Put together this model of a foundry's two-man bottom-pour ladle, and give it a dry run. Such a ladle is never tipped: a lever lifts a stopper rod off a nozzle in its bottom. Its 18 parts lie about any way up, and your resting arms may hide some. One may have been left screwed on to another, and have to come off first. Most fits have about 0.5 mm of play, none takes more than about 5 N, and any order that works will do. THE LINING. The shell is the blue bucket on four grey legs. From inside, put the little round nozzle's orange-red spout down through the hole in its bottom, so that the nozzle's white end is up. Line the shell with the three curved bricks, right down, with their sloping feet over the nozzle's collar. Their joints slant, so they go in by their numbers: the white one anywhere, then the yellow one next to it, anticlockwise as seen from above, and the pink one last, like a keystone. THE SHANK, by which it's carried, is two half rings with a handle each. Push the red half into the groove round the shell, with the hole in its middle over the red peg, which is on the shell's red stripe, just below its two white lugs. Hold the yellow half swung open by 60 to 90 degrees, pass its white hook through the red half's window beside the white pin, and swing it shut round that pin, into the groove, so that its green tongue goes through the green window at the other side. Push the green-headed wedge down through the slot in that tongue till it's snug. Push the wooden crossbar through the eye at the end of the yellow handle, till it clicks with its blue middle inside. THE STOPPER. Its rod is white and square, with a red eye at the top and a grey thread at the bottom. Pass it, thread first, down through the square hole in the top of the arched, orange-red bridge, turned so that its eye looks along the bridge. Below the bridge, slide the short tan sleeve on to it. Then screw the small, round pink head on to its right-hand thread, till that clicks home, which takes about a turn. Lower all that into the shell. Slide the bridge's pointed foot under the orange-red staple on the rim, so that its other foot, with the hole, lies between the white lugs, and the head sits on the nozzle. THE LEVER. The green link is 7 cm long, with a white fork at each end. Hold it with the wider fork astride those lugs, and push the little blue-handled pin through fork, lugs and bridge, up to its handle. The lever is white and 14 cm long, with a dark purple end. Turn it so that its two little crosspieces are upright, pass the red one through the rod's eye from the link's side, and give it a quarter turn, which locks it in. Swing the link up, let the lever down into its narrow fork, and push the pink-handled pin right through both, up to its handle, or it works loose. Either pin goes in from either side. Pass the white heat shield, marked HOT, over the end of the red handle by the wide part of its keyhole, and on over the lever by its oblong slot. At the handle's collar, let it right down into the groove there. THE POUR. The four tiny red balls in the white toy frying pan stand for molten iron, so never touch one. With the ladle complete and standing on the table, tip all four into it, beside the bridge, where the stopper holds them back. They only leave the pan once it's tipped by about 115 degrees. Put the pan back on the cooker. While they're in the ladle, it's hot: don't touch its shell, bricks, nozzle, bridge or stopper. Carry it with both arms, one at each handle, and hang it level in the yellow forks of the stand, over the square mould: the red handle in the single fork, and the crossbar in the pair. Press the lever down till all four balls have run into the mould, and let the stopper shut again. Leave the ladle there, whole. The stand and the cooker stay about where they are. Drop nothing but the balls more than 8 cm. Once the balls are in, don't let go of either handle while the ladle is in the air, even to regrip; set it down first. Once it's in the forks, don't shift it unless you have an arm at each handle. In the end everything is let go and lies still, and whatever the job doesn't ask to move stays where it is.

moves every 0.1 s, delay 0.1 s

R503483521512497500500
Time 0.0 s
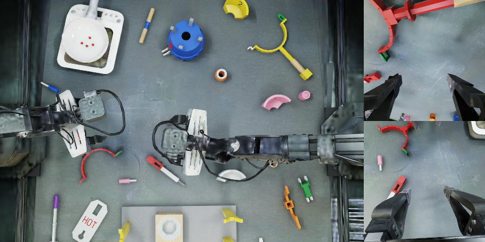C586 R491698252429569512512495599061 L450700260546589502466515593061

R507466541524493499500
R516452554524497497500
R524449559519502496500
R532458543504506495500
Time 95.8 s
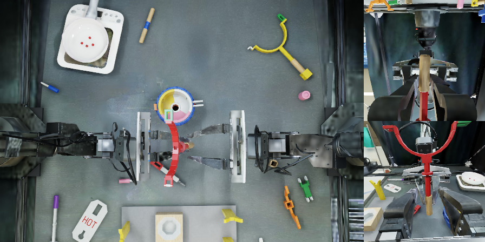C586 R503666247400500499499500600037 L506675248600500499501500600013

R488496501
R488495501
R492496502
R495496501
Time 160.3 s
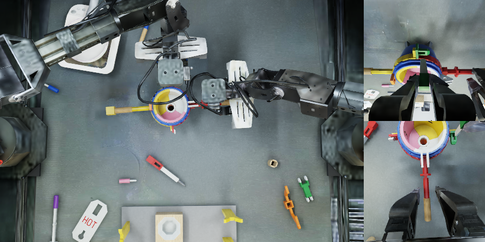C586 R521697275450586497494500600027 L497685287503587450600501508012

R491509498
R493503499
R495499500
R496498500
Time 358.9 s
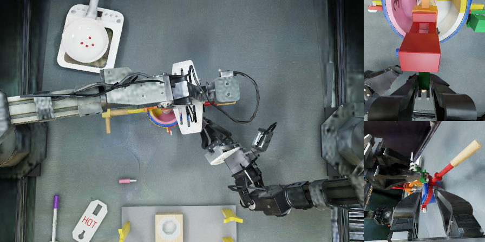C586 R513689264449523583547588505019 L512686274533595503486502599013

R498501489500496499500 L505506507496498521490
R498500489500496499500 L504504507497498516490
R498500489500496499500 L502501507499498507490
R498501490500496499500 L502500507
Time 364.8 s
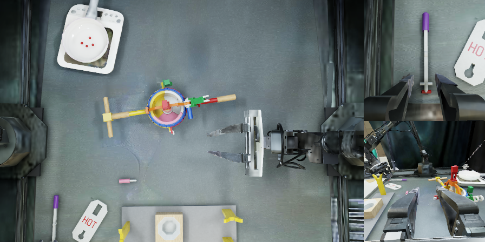C586 R515676249401487500499501600030 L416706185501587550600500497029

L501513510
L502510509
L502510509
L502507507
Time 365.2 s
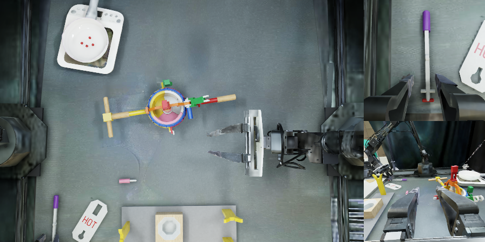C586 R515676249401487500499501600030 L416710188501587549600501496029

L503504506
L502502504
L502502504
L502502504
L503501504
L502500503
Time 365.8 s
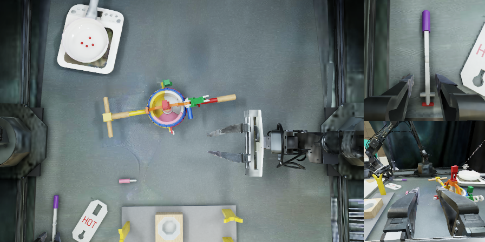C586 R515676249401487500499501600030 L416711188501587550600501496029

L501501503
hold
hold
hold
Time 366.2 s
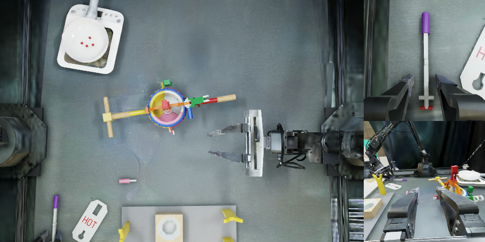C586 R515676249401487500499501600030 L416711189501587550600501497029

hold
L500499500500500499471
L500499500500500499471
L500499499500500500483
L499500499
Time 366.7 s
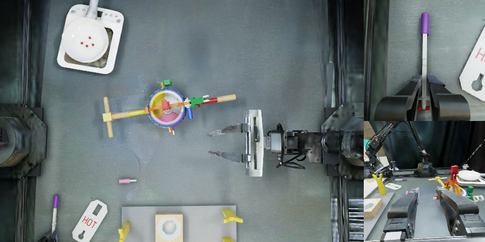C586 R515676249401487500499501600030 L417711189501586550600500498005

hold
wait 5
L500483500
L501466501
L510448510503504496496
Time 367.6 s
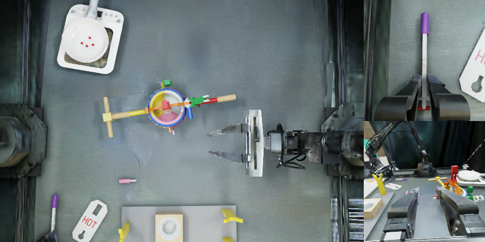C586 R515676249401487500499501600030 L416707190501586551600500498005

L518439519505506494496
L527437531508507491496
L532437536508505489496
L536440543506502487496
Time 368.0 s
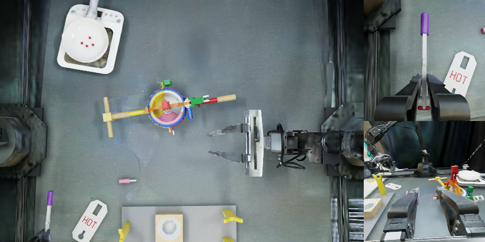C586 R515676249401487500499501600030 L422689197510582557599494491005

L537444547505501486496
L541453553502498485496
L544460556499496484496
L551478555490495482496
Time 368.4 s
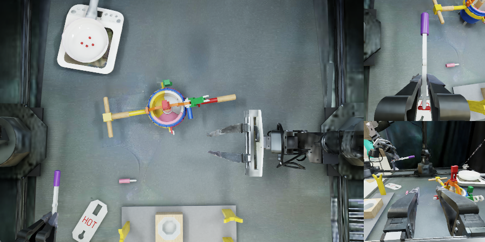C586 R515676249401487500499501600030 L435670213524577560597478490005

L556492553483496480496
L562512539473497478496
L564525527467498477496
L559530509462498478496
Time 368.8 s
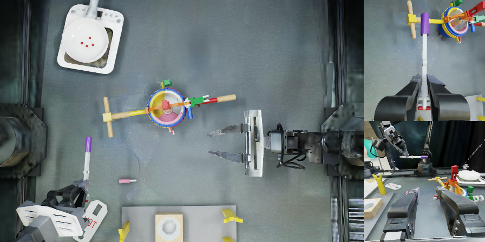C586 R515676249401487500499501600030 L456670230543582537588452506005

L554528497460497478496
L548520488458497479496
L544514486458496479496
L544501489459496476496
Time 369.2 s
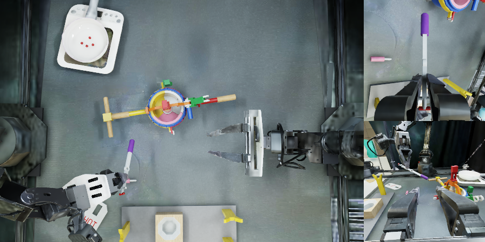C586 R515676249401487500499501600030 L474678229564577499572440536005

L545493491461497473496
L541485496461496473496
L535481499461496474496
L529477508460491476496
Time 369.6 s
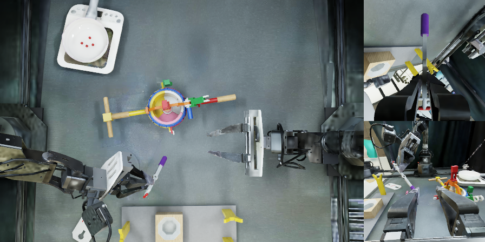C586 R515676249401487500499501600030 L487675226583550474553443562005

L525477518459487479496
L523479531460482481496
L521481541461479481496
L517490552464476481496
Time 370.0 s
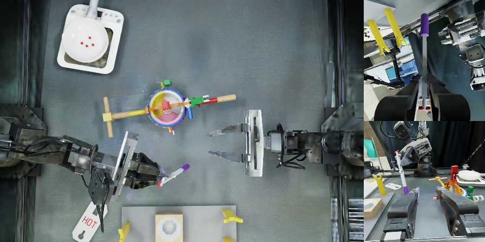C586 R515676249401487500499501600030 L497667234597508476525474593005

L513497559465473481496
L507501542478481488496
L502500522491490493496
L500500508498497498496
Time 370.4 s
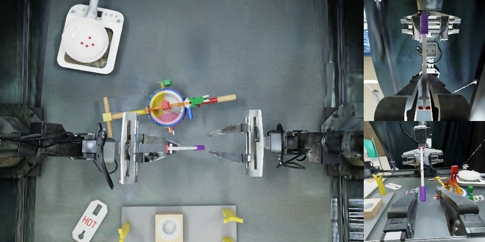C586 R515676249401487500499501600030 L500666247599489499501500600005

L500500503
L500500503
L500499503
L500499503
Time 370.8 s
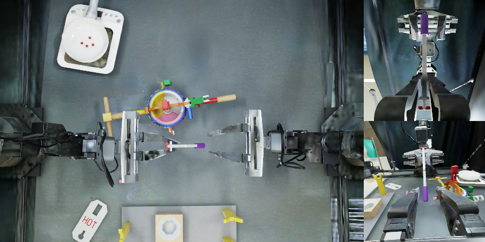C586 R515676249401487500499501600030 L500666248599488500500500600005

hold
hold
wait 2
R492499499
R484499499
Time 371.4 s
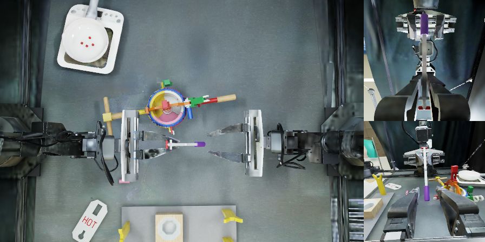C586 R515676249401487500499501600030 L500666248599488501500501600005

R478497500
R477495500
R481495500
R485496500
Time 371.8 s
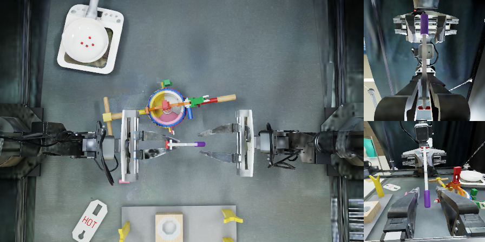C586 R510676249401488500500501600030 L500666248599488501500501600005

R487496500
R488496500
R491496500
R494497501
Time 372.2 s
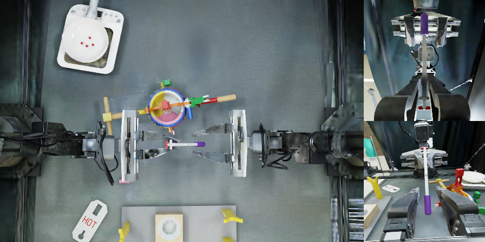C586 R506676249401488500500501600030 L500666248599488501500501600005

R496496500
R497497501
R497496500
R497496501
R497497500
R498498500
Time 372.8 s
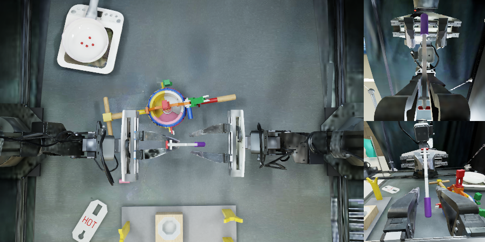C586 R505675249401488500500501600030 L500666248599488500500501600005

hold
hold
hold
hold
R501500500500501500470
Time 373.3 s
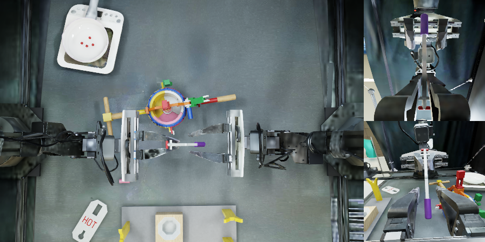C586 R505675249401487500500501600030 L500666248599488500500501600005

R501500500500501500470
R500499499500500500483
R500499499500500500492
R500499500500500500492
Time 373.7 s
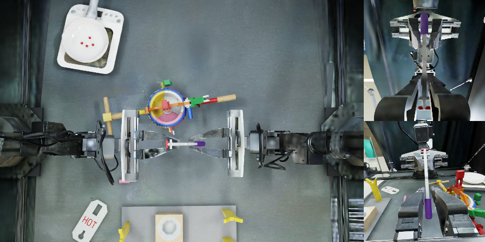C586 R505675249401488500500501600010 L500666249599488501499501600005

R500499500500500500492
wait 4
R500499500500500501514
R500499500500500501507
hold
hold
hold
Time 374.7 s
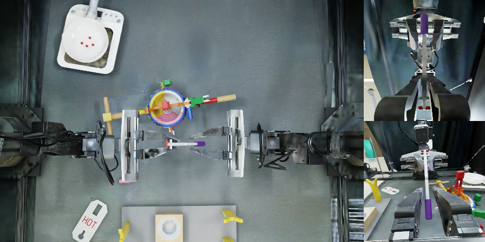C586 R505674249401487500500501600017 L500666249599488501499501600005

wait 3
R500502500
R499500500
R497498500
R497497500
R498496500
R499496500
